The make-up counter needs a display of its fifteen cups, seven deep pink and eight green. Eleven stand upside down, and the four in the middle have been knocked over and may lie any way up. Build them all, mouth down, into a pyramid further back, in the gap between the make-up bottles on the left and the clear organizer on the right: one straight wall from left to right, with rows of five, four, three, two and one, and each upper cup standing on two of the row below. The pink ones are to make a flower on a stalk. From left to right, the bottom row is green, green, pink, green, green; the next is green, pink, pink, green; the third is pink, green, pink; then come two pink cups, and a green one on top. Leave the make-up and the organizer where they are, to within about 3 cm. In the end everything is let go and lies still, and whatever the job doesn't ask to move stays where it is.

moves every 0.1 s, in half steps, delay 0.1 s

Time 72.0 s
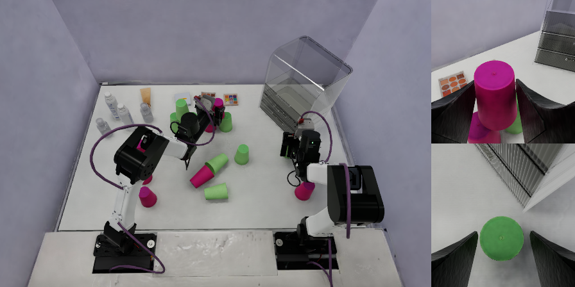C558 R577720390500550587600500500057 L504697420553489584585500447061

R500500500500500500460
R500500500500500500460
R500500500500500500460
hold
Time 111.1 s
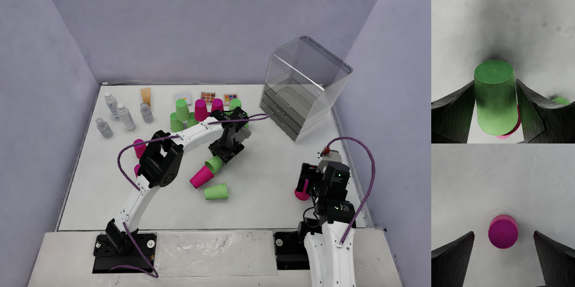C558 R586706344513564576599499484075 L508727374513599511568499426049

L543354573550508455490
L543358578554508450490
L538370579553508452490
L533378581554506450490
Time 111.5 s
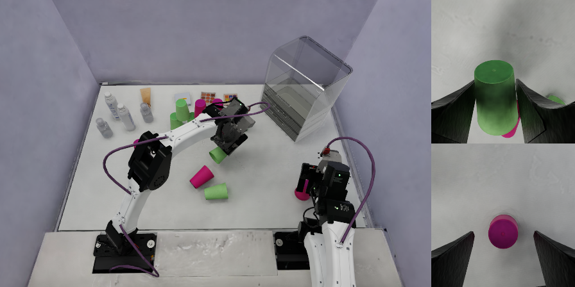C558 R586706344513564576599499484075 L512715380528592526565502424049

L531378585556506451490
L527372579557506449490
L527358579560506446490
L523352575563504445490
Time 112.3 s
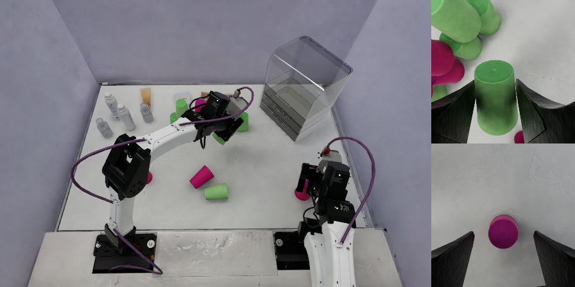C558 R586706344513564576599499484075 L514700394554565553565509424049

L489352543561502449490
L497358539553502456490
L497348534557502454490
L493346525558502452490
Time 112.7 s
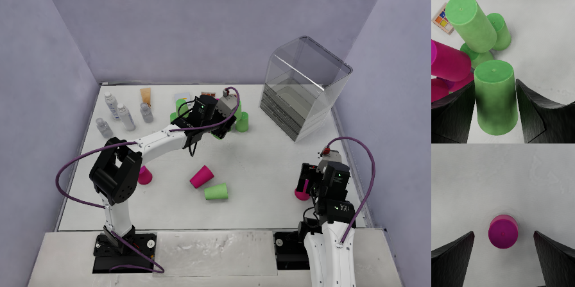C558 R586706344513564576599499484075 L511694397562548562566511426049

L477348516559502448490
L467344509560500446490
L480350510552500454490
L479344501553500452490
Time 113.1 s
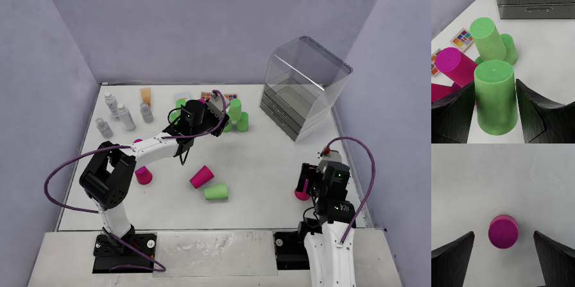C558 R586706344513564576599499484075 L508688398567527569568514428049

L476344491554500450490
L461346480555500444490
L451342477555498439490
L464352483546498449490
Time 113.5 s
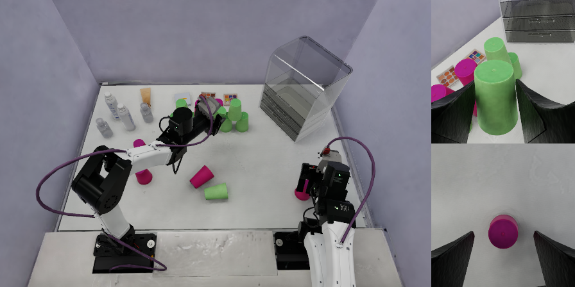C558 R586706344513564576599499484075 L504681396569506572571514431049

L464348479547498447490
L461356497541492444490
L450370517539484441490
L451402548527478451490
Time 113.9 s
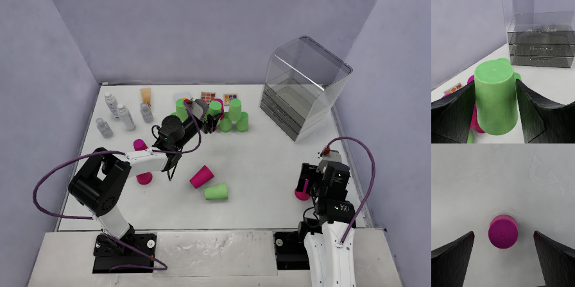C558 R586706344513564576599499484075 L500671395567484572574511434049

L455442567514476465490
L465474576504476478490
L474464565504480482490
L476456555506482483490
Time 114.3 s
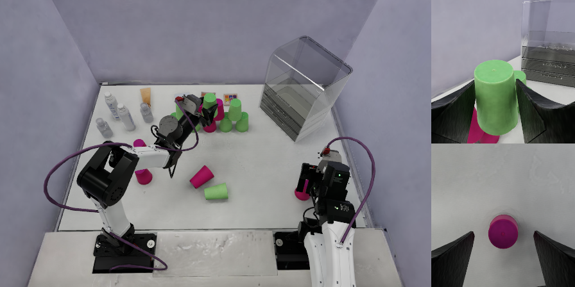C558 R586706344513564576599499484075 L496671403558476578581504441049

L479460545506484487490
L480468544503486488490
L479474541502488490490
L480474537502488492490
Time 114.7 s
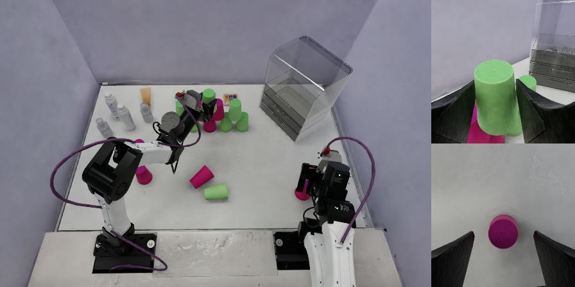C558 R586706344513564576599499484075 L495671407554475581584503445049

L482474534502490492490
L485472533503490493490
L485472533503490493490
L485474533503490493490
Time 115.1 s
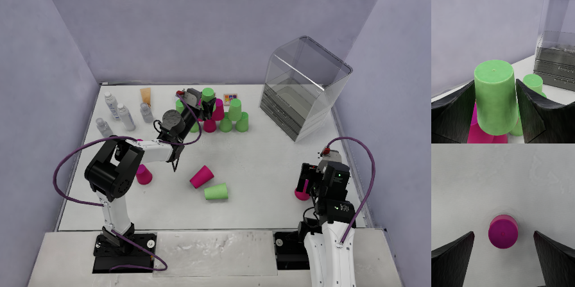C558 R586706344513564576599499484075 L495673410552477582585502447049

L485470528503492493490
L485466522506492492490
L486462520506492492490
L488460516506494492490
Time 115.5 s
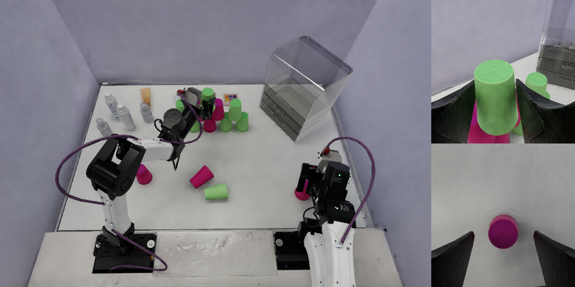C558 R586706344513564576599499484075 L494674412551479583586502448049

L488460516506494492490
L488460516508494493490
L489462515508494493490
L491474509505496494490
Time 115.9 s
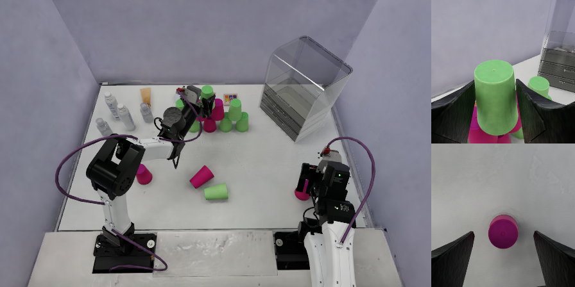C558 R586706344513564576599499484075 L493672413549477584586502450049

L496486503
L498494499
L501494498
L501494498
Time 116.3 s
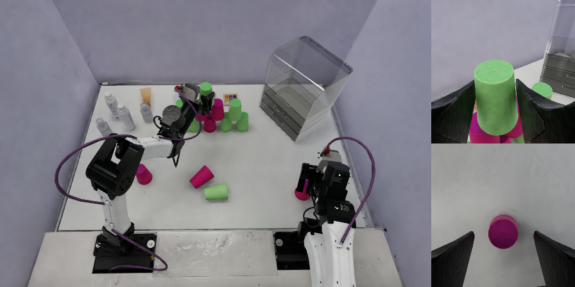C558 R586706344513564576599499484075 L493670414547476585587500451049

L501494498
L501494498
L501494498
L501496498
hold
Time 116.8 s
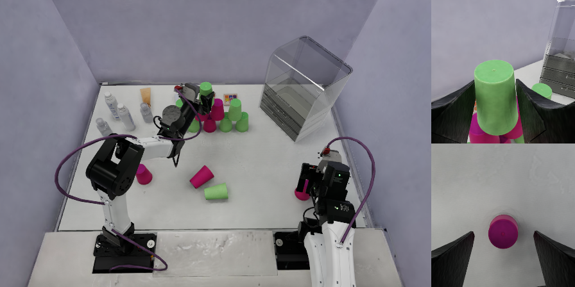C558 R586706344513564576599499484075 L493670414547475584587500451049

hold
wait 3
R500510500 L506502507
R500518500 L508502515
R500534500 L512506521
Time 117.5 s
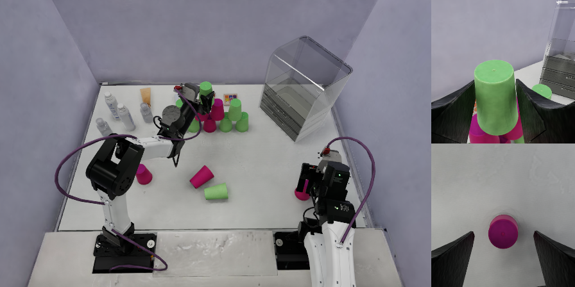C558 R586706344513564576599499484075 L493669414547474584587500451049

R500548500 L514514526
R498548499 L511520518
R498546499 L508524515
R499538502 L505524509
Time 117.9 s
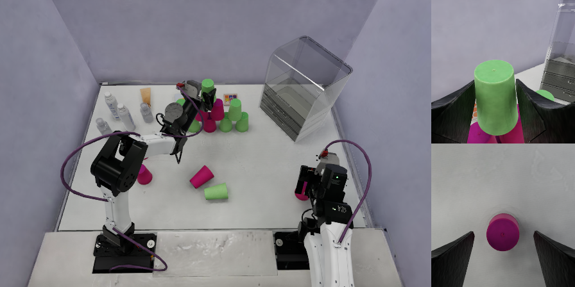C558 R586711344513564575599499484075 L494669417547473584587500451049

R501538503 L505520509
R500540500 L504520506
R500536500 L504518506
R500534500 L503516504
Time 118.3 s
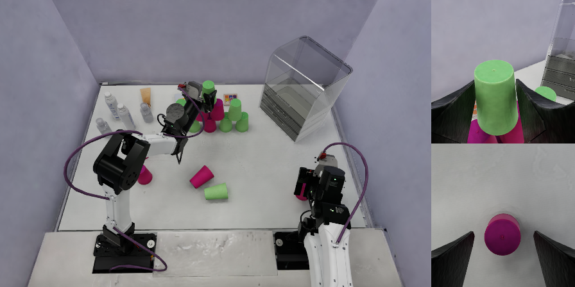C558 R586714344513564576599499484075 L495672418547475584587500451049

R500528500 L503514504
R500528500 L501516503
R500528500 L501516503
R500528500 L502516501
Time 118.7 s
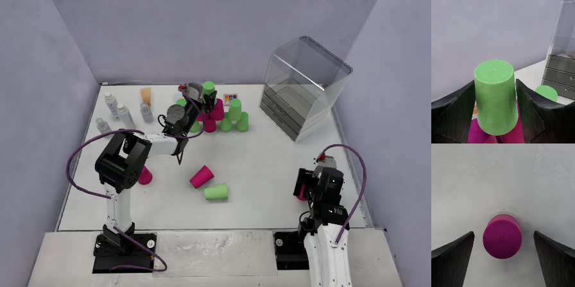C558 R586716344513564576599499484075 L495673419547474584587500451049

R499526497 L502518501
R501520498 L500516500
R499518497 L500516500
R499520497 L500516500
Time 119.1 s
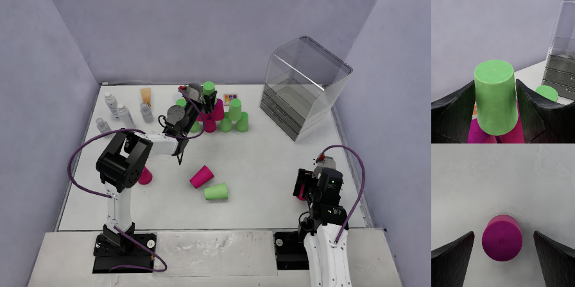C558 R586717345513563576599499484075 L495674419547473584587500451049

R499520497 L500516500
R499518497 L500518500
R498508499 L500518500
L500518500
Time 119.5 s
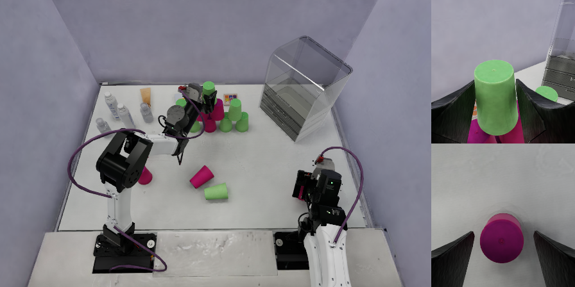C558 R586720344513564576599499484075 L495674419547473584587500451049

L500514500
L500510500
L499508497
L499506497
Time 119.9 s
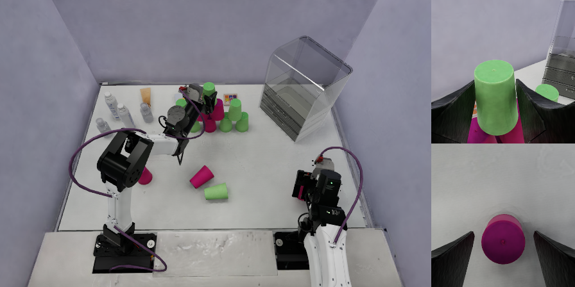C558 R586719345512563576599500484075 L495675419547474584587500451049

L499506497
L501506498
L500504500
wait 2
R501502498498500499460 L500502500500500500530
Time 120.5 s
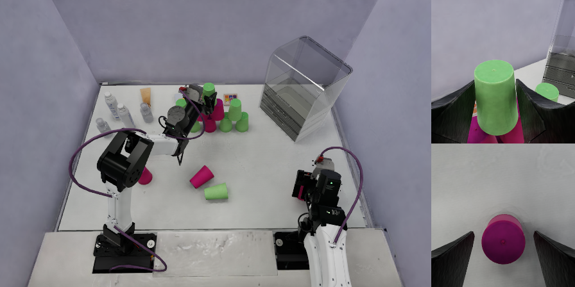C558 R586719345513563576599500484075 L495675419547474584587500451049

R501502498498500499460 L500502500500500500530
R501502498498500499460 L500502500500500500529
R501502498498500499460
R501502498498500499460
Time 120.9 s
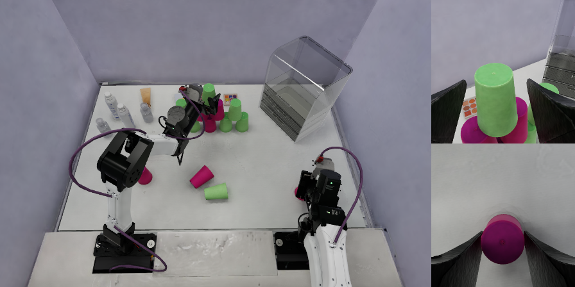C558 R586719344513563576599499484049 L495675419547474584587500451078

R500502500498500499460
hold
R500494500 L497498496
R501486498 L496492494
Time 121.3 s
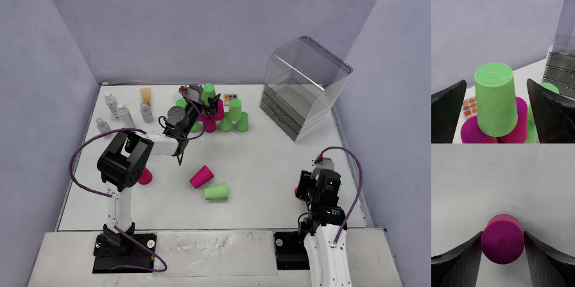C558 R586719345513563576599499484049 L495675419547474584587500451078

R496462503500498500490 L492482483
R492438507500494500490 L487464476
R483412517500490500490 L481446465
R477398527503486499490 L477420459506500496500
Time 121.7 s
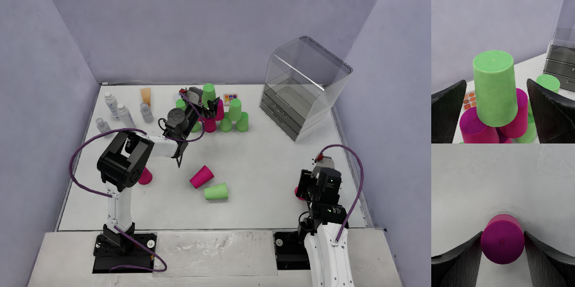C558 R585716345512564576599499485049 L494679417548478585587500451078

R472408527502484501490 L478406457509500495500
R471414529500484500490 L469414457504498497500
R470416530500484500490 L462434458
R466410535500482500490 L454450457492496503500
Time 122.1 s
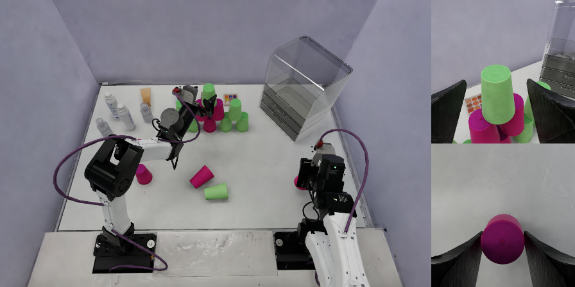C558 R581703350506564577600499494049 L491669411547474584587500451078

R475426526502486501490 L462460469494496504500
R474428528502488501490 L451480477489494506500
R469432529502486501490 L442500482483490508500
R460418539502482501490 L427522481477488511500
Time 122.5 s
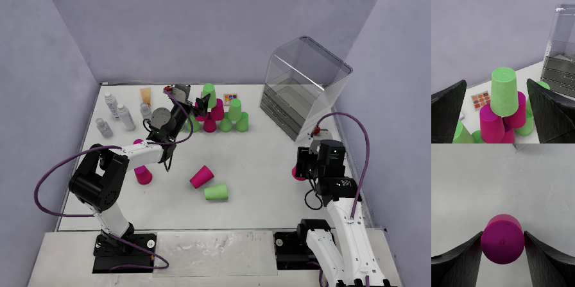C558 R577694355500565576600499501049 L485664407545476586588500453078

R469426534504486500490 L441514486481490509500
R468432536504488502490 L445514485481490507500
R464438534502486501490 L447520486481490509500
R456424543502482501490 L437536484476488509500
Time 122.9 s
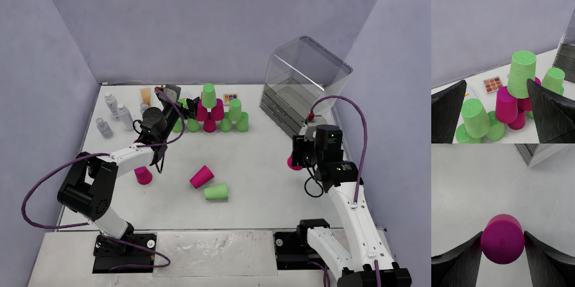C558 R570685362493566575599499510049 L475668406540487591591500459078

R464434539504486502490 L445524485481490507500
R461438537504486502490 L445524485481490507500
R454444536502486501490 L446526484481490507500
R443436546502482501490 L439534480477488507500
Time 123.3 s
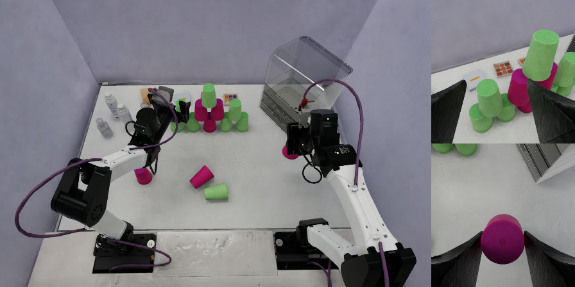C558 R565678368488566575599499516049 L467673405535496593594500465078

R457442540504486502490 L451524482482490505500
R459448540504488502490 L452526480482490505500
R455452539504488502490 L450530479480490504500
R439446551504484502490 L438540476478488505500
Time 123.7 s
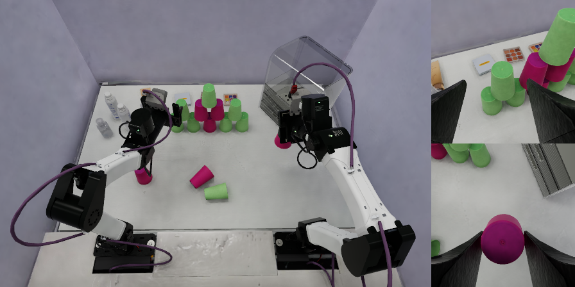C558 R558673375483566573597499524049 L460679404530505595595500470078

R450452541504486502490 L450526479482490505500
R453458540504488502490 L454528476482490505500
R450460541504488502490 L455530473480490504500
R435456549504486502490 L444538469478488505500
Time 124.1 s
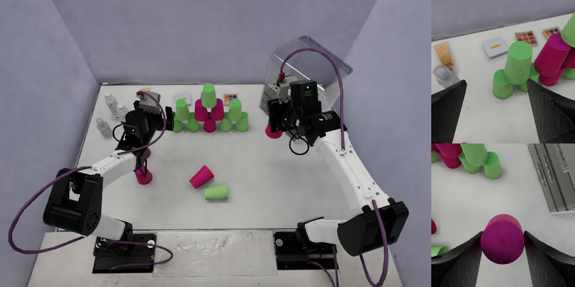C558 R550668383478566572595499530049 L452685402524515596597500476078

R447462542504488502490 L450528475481490502500
R447468542502490501490 L453528474481490502500
R447472542502490501490 L455532468481490502500
R433468553504488502490 L449538463479488503500
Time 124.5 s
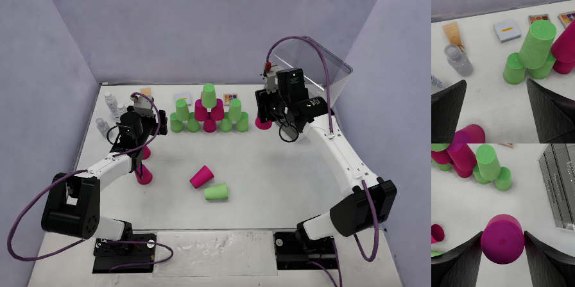C558 R541666390473566571593499536049 L444691399517524595598500482078

R447476542504490502490 L458530467481490502500
R450484541504492502490 L462528469482492500500
R449484543504492502490 L462528467482492500500
R434480555505490503490 L456534462479490501500
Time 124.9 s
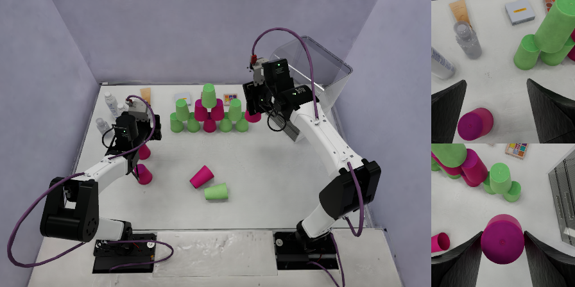C558 R532666397470566569591499541049 L437697395511533594599500488078

R446482545505492503490 L467524467484492501500
R450494545504494502490 L471522469485494500500
R458496542503494504490 L475518468487494500500
R455488550506496505490 L472518469487494500500
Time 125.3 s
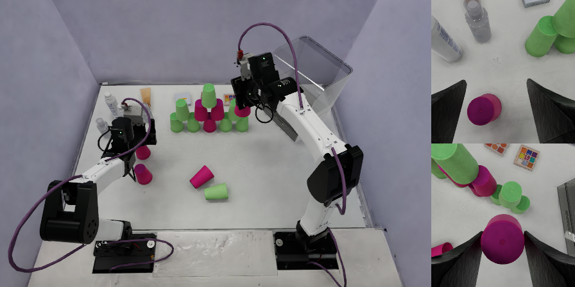C558 R523668405467567567589499545049 L432702392506541591600500493078

R461490541505496504490 L480512473489494499500
R467490533505496504490 L483510475489496499500
R472484531506496505490 L486506478492496498500
R478482527506498505490 L488504479492496498500
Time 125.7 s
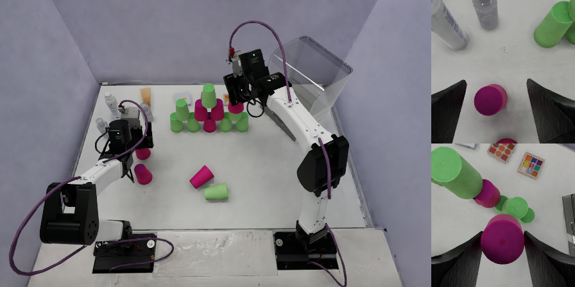C558 R517672411467567566589499546049 L428705389503546589600500496078

R480482524506498505490 L490502480494498499500
R481482522506498505490 L492500483
R482478520508498506490 L492498483496498498500
R482476520508498506490 L494498484
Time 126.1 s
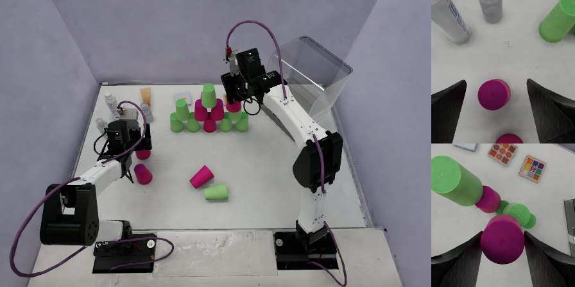C558 R516674413466568566588499547049 L426707388502548587600500498078

R484476521508498506490 L494498484496498498500
R483476523508498506490 L494496484
R485474517508498506490 L495494487
R487474514508498506490 L498492490
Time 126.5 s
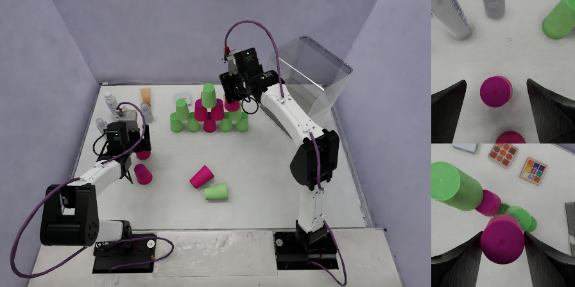C558 R514675415466568565588499547049 L426708387501550587600500499078

R489470510508498506490 L500492491
R490468511508498506490 L500490491
R490468511508498506490 L500492491
R491468509508498506490 L501492494
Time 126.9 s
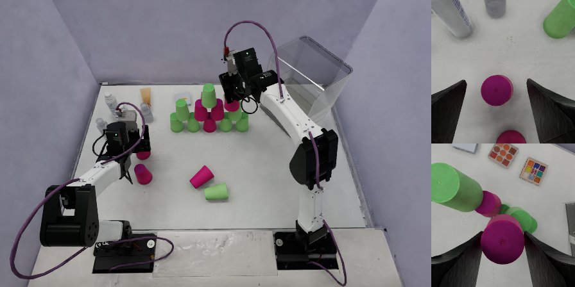C558 R514675416466568566588499547049 L425708386501550587600500499078

R492474507506498505490 L503494495
R494484504505498504490 L504500497
R496490500
R497496501
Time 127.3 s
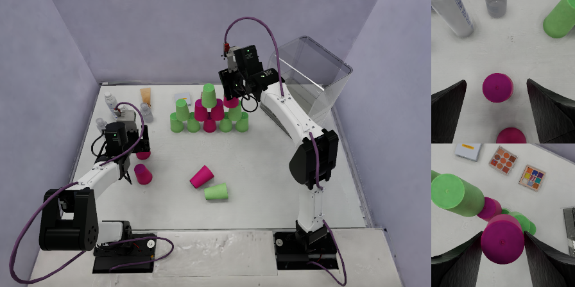C558 R514672417465565568588499547049 L425707385500550587600500500078

hold
hold
hold
hold
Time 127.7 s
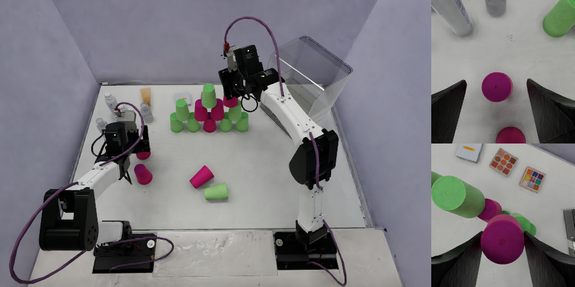C558 R513671417465564568588499547049 L425707385501550586600499500078

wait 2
R497500507 L499506502
R493500515 L499516502
R489504524503500499490 L499530502
R487514527 L499544502
R492522516 L500538504
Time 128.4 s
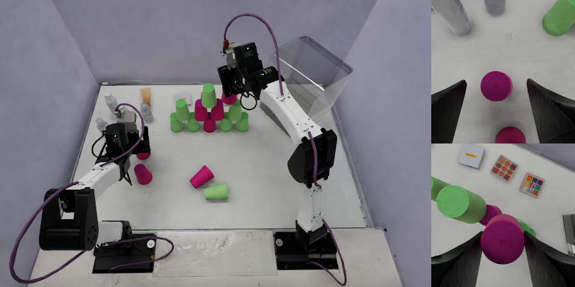C558 R512670419464562569588499547049 L425709385501550586600499499078

R493524515 L499534506
R496522509 L499524511
R497516507 L499522513
R497518507 L500526509
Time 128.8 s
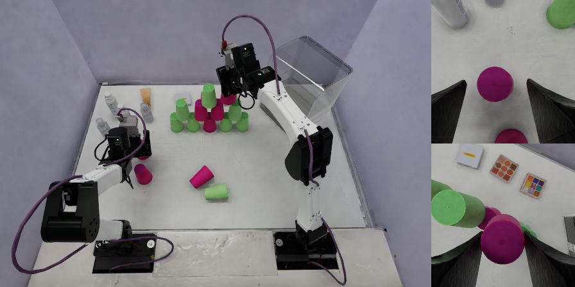C558 R511672421464563569588499547049 L425714384501551586600499499078

R497522507 L498522508
R497528505 L498518508
R498530504 L498514508
R499538502 L499514506
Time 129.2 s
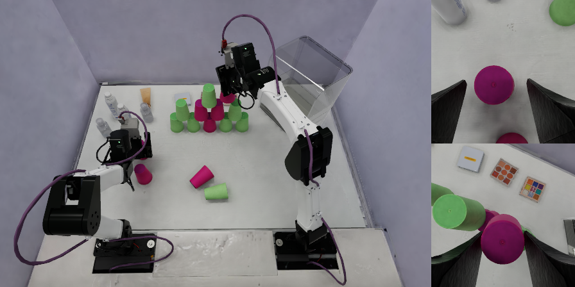C558 R511671422463562570588499547049 L425717385501551586600499499078

R501540498495502496490 L499514506
R501540498495502496490 L500514504
R502538496495500496490 L500514504
R501524498 L499510502
